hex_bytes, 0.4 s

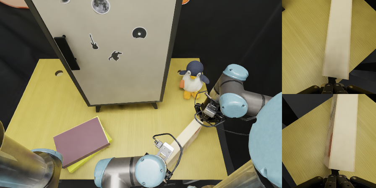R 286 756 318, -16 97 -19, -78 0 62, 0. L 67 756 121, 16 97 20, 78 0 -63, 0. Camera 902, -1 85 53, 100 1 0

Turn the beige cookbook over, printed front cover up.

7DE92780C800800800FFD8236D4815800800800FFA
